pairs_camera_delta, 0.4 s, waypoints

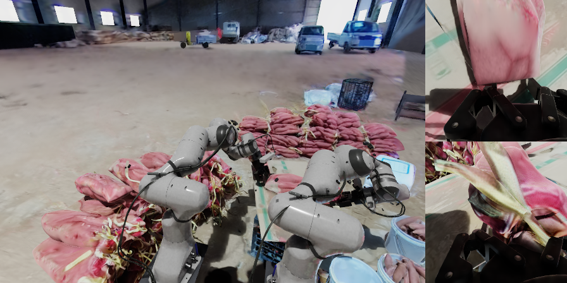R 673 339 1222, -79 28 55, 52 -18 84, 89. L 348 269 1388, 39 92 3, -67 31 -67, 62. Camera 883, 0 -89 -45

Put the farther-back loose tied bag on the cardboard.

R: position x=-15 y=-22 z=+2 rotation rx=+0.6 ry=-2.3 rz=+3.5 grip=-1 | L: position x=+15 y=-4 z=-8 rotation rx=-0.8 ry=+0.1 rz=-1.8 grip=+1
